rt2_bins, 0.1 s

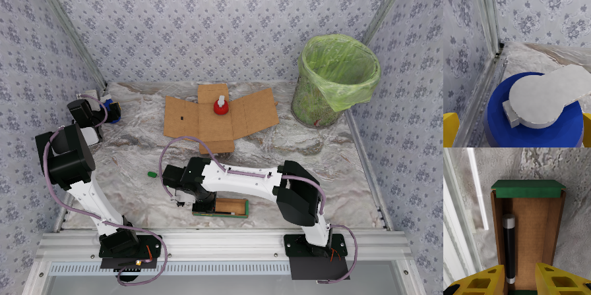R 121 49 78, -1 -6 -100, 100 -7 0, 23. L 529 497 92, 91 15 -40, 16 -99 1, 93. Camera -112 -1 853, 50 0 -87, 0 -100 -1

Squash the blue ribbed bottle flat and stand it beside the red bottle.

0 128 128 128 128 128 128 193 130 128 127 128 128 128 0
